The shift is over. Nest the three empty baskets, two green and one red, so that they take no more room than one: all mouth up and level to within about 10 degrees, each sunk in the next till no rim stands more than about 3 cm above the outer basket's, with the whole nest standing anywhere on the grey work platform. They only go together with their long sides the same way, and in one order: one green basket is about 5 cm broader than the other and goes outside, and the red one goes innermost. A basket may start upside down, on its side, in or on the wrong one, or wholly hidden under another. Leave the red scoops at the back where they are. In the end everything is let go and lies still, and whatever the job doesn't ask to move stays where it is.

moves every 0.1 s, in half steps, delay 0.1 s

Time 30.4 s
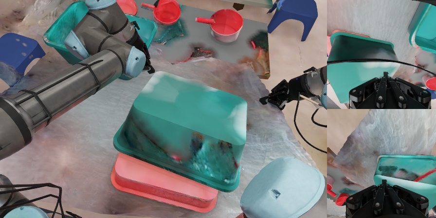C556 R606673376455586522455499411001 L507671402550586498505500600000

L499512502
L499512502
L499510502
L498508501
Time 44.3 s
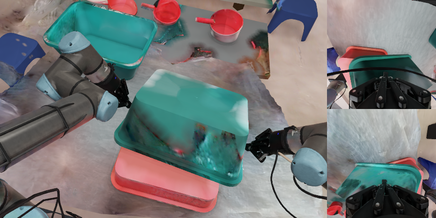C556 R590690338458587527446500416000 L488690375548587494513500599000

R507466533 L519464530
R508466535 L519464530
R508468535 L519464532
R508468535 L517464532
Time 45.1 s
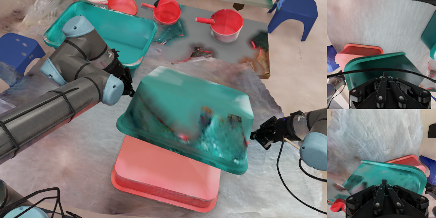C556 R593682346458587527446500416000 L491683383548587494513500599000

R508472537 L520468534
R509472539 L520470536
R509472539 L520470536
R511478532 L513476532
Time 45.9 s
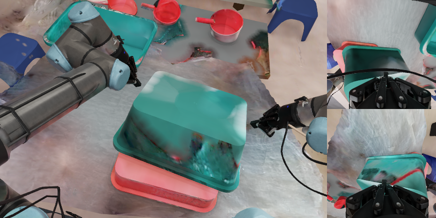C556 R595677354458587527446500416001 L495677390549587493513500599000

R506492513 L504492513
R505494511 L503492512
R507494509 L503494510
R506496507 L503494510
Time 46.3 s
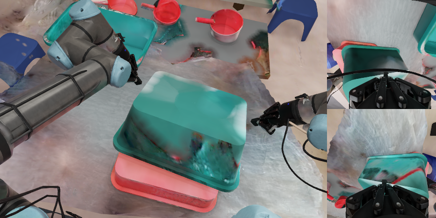C556 R595676355458587527446500416001 L496676392549587493513500599000

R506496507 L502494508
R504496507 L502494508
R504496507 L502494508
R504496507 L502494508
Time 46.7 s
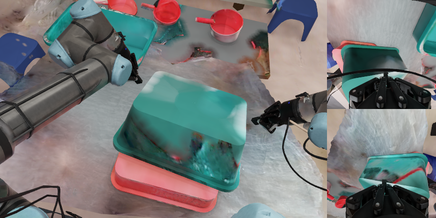C556 R596676356458587527446500416001 L496676393549587493513500599000

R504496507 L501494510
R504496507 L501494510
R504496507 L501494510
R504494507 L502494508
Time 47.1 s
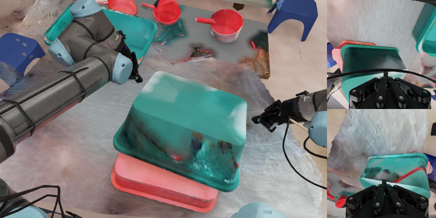C556 R596675357458587527446500416001 L496675394549587493513500599000

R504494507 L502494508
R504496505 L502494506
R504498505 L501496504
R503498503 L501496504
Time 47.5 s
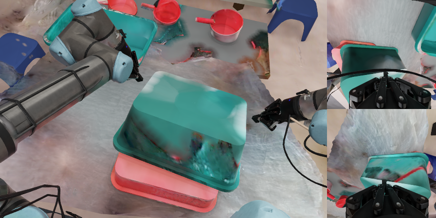C556 R596675358458587527446500416001 L497675394549587493513500599000

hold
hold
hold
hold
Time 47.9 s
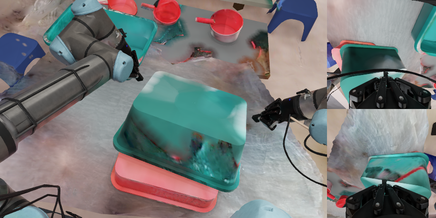C556 R596675358458587527446500416001 L497674395549587493513500599000

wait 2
R508506492 L489506497
R514512484 L481512497
R518518476 L471520494
R519524470 L466524491
R514528469 L469526486
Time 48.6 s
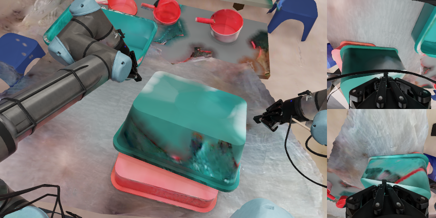C556 R598675357458586527446500416001 L495676395549587493513500599000

R507532467 L472528481
R502534468 L479530477
R495534468 L482532474
R493536469 L486534471
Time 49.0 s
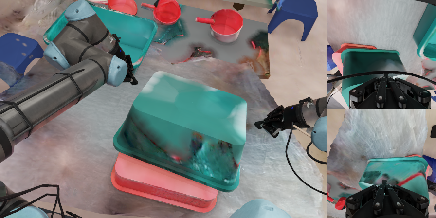C556 R599679353457586527446500416001 L492679393549587493513500599000

R489536470 L488534470
R489536470 L489534470
R488536470 L489534470
R488536470 L491534469
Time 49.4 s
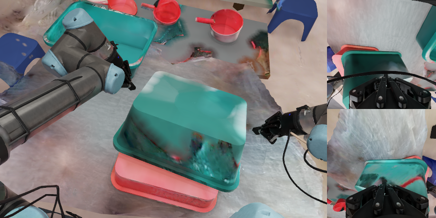C556 R598683350457586527446500416001 L490683390549587493513500599000

R488534472 L489532470
R491528476 L493526475
R492526477 L494524477
R492524479 L494522479
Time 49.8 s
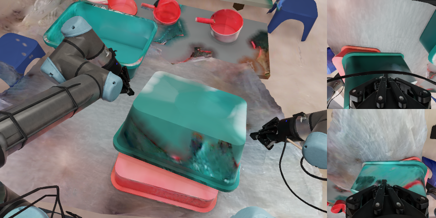C556 R597687347457586527446500416001 L489687386549587493513500599000

R493522481 L495522481
R494518485 L496516485
R494516485 L496516485
R494516487 L496514485
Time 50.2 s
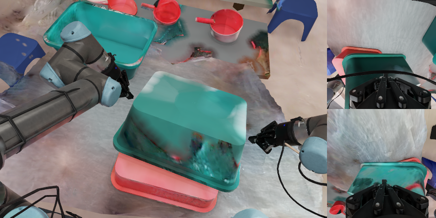C556 R596689345457586527446500416001 L488690384549587493513500599000

R494516487 L496514485
R494516487 L496514487
R495514489 L497512488
R493512491 L499510490
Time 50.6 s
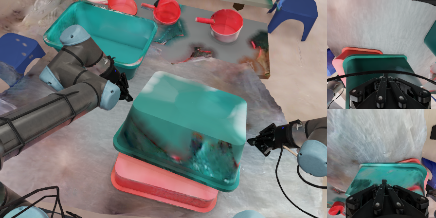C556 R595691343457586527446500416001 L488691383549587493513500599000

R492512494 L501510489
R492510494 L504508491
R491510496 L504508491
R493508496 L504506493
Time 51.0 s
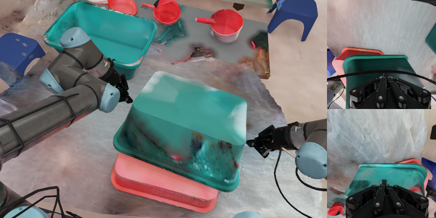C556 R594693343457586527446500416001 L488693382549587493513500599000

R491506498 L505506495
R492506500 L507504494
R492504500 L507504496
R490504501 L507504496
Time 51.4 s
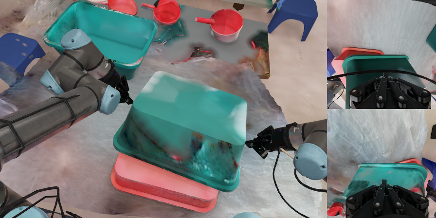C556 R594693342458586527446500416001 L488693381549587493513500599000

R490504501 L507504496
R492504500 L505504496
R492502502 L505504496
R492502502 L507502496
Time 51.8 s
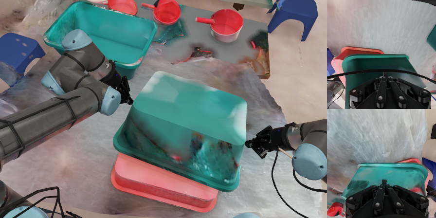C556 R593694343458587527446500416001 L489693381549587493513500599000

R490502503 L507502496
R492502502 L505502496
R492502500 L505502496
R492502500 L505502496
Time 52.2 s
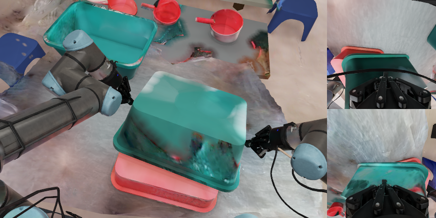C556 R592694343458587527446500416001 L490693380549587493513500599000

R490502501 L507502496
R492502502 L505502496
R494500502 L503502497
R496500501
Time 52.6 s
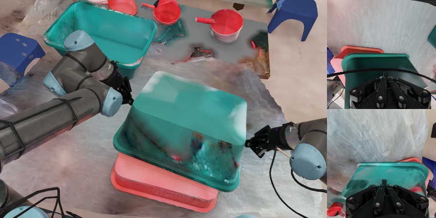C556 R592694343458587527446500416001 L491693380549587493513500599000

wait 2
R496500499 L501500498
R494500500 L504500499
R496500499
hold
L504498499
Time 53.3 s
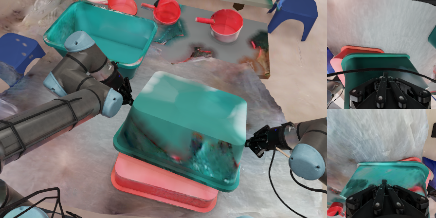C556 R591694343458587527446500416001 L491694380549587493513500599000

L504498499
L504498499
L503498497
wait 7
R496500501 L504498499
R496500501 L506498498
R496500501 L506498498
R496500501 L505498496
R496500501 L503498497
R496500501 L503498497
R496500501 L503498497
R496500501 L503498497
R496500501 L506498498
R496500501 L506498498
R496500499 L506498498
R496500499 L506498498
R496500499 L505498496
R496500499 L505498496
R496500501 L505498496
R497498503 L506496500
R497496505 L507494502
R498494507 L507492504
R498492509 L508490506
R498492509 L508488508
R498490509 L508486508
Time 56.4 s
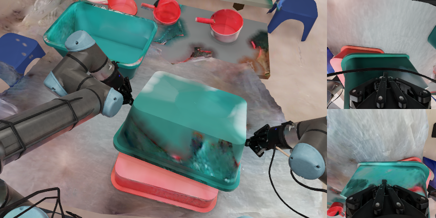C556 R591693344458587527446500416000 L491694380549587494513500599000

R498490509 L508486508
R498490509 L508486508
R499490511 L508486508
R499490511 L508486508
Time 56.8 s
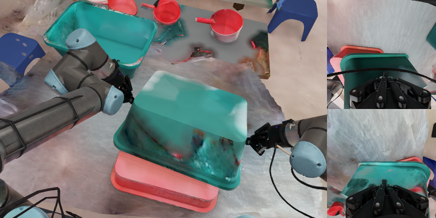C556 R592692345458587527446500416000 L491693381549587494513500599000

R499490511 L508486508
R499490511 L508486508
R498492509 L508488506
R498494507 L507492504
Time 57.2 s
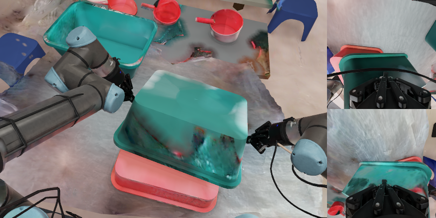C556 R592691346458587527446500416000 L492691382549587494513500599000

R497496505 L507494502
R495498504 L507494502
R494498502 L506496500
R494498502 L504496501
R494498502 L504496501
R494498502 L504496501
R496498501 L506496498
R496498501 L506496498
R496498501 L506496498
R496498501 L506496498
R496498501 L506496498
R497496505 L507494502
R498494507 L507490504
R498492509 L508488506
R499490511 L508486508
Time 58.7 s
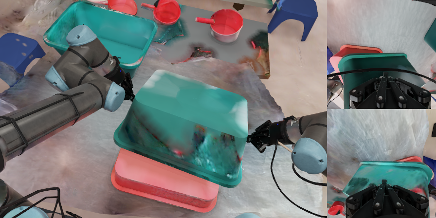C556 R592691346458587527446500416000 L492691383549587494513500599000

R499490513 L509486510
R499488513 L509486510
R500488515 L510486512
R500488515 L510484514
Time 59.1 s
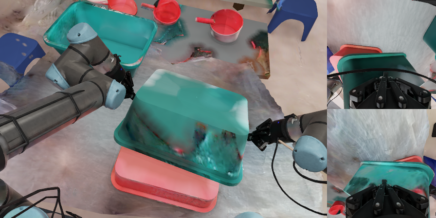C556 R593690348458587527446500416000 L492690384548587494513500599000

R500486516 L512484513
R501486518 L513484515
R501486518 L513482515
R501486518 L513482515
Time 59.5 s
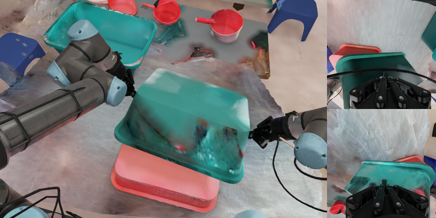C556 R593688349458587527446500416000 L493688386549587494513500599000

R501486518 L511482516
R501486518 L511482516
R501486518 L511484516
R501484518 L513484515
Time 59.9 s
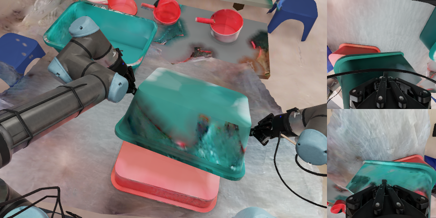C556 R594687351458587527446500416000 L494687388548587494513500599000

R502486520 L513484515
R502486520 L513484517
R502486520 L513484517
R502486520 L513484517
